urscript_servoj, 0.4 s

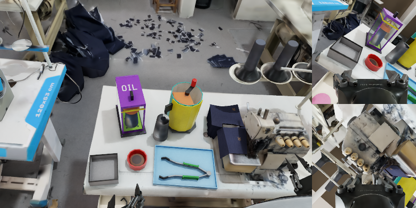R joints -132 75 38 135 152 3 -6, 303 -296 215, 95 -5 -32, -18 73 -66, 27. L joints 129 -65 -22 -122 -48 -13 -13, 269 222 87, 88 -6 -47, 21 -85 49, 87. Camera 10 200 854, 62 -10 -78, -6 -99 8
servoj([-2.3075, 1.3107, 0.6671, 2.3596, 2.6520, 0.0565, -0.1025]) # right
rq_move(189) # right
servoj([2.2513, -1.1388, -0.3889, -2.1354, -0.8387, -0.2337, -0.2235]) # left
rq_move(37) # left

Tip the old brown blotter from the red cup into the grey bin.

servoj([-2.3095, 1.3005, 0.6626, 2.3602, 2.6583, 0.0616, -0.1127]) # right
servoj([1.9158, -1.1571, -0.2418, -2.1139, -0.5532, 0.1230, -0.5201]) # left
rq_move(36) # left
